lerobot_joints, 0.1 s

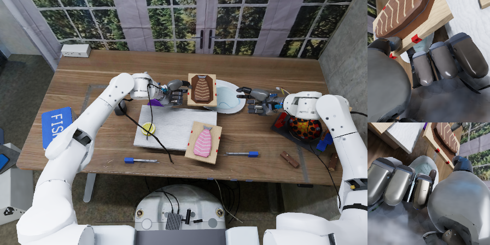R joints -39 -62 -7 -101 98 -62 -18, 574 -242 217, 31 93 -18, -12 23 97, 39, tips -59 -135 237, -57 -185 237, -25 -143 134, -4 -144 128, 9 -151 122. L joints 5 25 51 -73 -99 51 36, 651 -52 159, 11 -99 -12, -4 12 -99, 8, tips -75 150 218, -74 165 219, -40 140 131, -21 144 128, -4 149 121. Camera -2 -2 986, 50 -2 -86, -1 -100 1
{"right_j1.pos": -38.7, "right_j2.pos": -61.6, "right_j3.pos": -7.4, "right_j4.pos": -101.4, "right_j5.pos": 97.8, "right_j6.pos": -62.4, "right_j7.pos": -18.4, "right_grip.pos": 41, "right_thumb_x.pos": -58.6, "right_thumb_y.pos": -135.0, "right_thumb_z.pos": 237.3, "right_index_x.pos": -57.2, "right_index_y.pos": -184.8, "right_index_z.pos": 236.5, "right_middle_x.pos": -25.5, "right_middle_y.pos": -143.4, "right_middle_z.pos": 134.4, "right_ring_x.pos": -3.6, "right_ring_y.pos": -143.8, "right_ring_z.pos": 127.7, "right_little_x.pos": 9.5, "right_little_y.pos": -151.0, "right_little_z.pos": 121.8, "left_j1.pos": 5.1, "left_j2.pos": 25.2, "left_j3.pos": 50.7, "left_j4.pos": -72.7, "left_j5.pos": -99.5, "left_j6.pos": 51.1, "left_j7.pos": 36.1, "left_grip.pos": 8, "left_thumb_x.pos": -75.5, "left_thumb_y.pos": 150.0, "left_thumb_z.pos": 217.6, "left_index_x.pos": -74.4, "left_index_y.pos": 164.8, "left_index_z.pos": 218.6, "left_middle_x.pos": -40.2, "left_middle_y.pos": 140.1, "left_middle_z.pos": 131.2, "left_ring_x.pos": -20.7, "left_ring_y.pos": 144.4, "left_ring_z.pos": 128.0, "left_little_x.pos": -4.4, "left_little_y.pos": 148.8, "left_little_z.pos": 121.1}

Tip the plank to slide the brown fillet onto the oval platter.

{"right_j1.pos": -31.3, "right_j2.pos": -55.2, "right_j3.pos": -13.1, "right_j4.pos": -94.0, "right_j5.pos": 101.7, "right_j6.pos": -63.9, "right_j7.pos": -25.0, "right_grip.pos": 44, "right_thumb_x.pos": -58.6, "right_thumb_y.pos": -135.0, "right_thumb_z.pos": 237.2, "right_index_x.pos": -57.2, "right_index_y.pos": -184.7, "right_index_z.pos": 236.5, "right_middle_x.pos": -25.5, "right_middle_y.pos": -143.4, "right_middle_z.pos": 134.4, "right_ring_x.pos": -3.6, "right_ring_y.pos": -143.8, "right_ring_z.pos": 127.7, "right_little_x.pos": 9.5, "right_little_y.pos": -151.0, "right_little_z.pos": 121.8, "left_j1.pos": 5.1, "left_j2.pos": 25.2, "left_j3.pos": 50.7, "left_j4.pos": -72.7, "left_j5.pos": -99.5, "left_j6.pos": 51.1, "left_j7.pos": 36.1, "left_grip.pos": 0, "left_thumb_x.pos": -75.6, "left_thumb_y.pos": 149.8, "left_thumb_z.pos": 217.7, "left_index_x.pos": -74.8, "left_index_y.pos": 165.4, "left_index_z.pos": 218.9, "left_middle_x.pos": -40.2, "left_middle_y.pos": 140.1, "left_middle_z.pos": 131.2, "left_ring_x.pos": -20.7, "left_ring_y.pos": 144.4, "left_ring_z.pos": 128.1, "left_little_x.pos": -4.4, "left_little_y.pos": 148.8, "left_little_z.pos": 121.0}
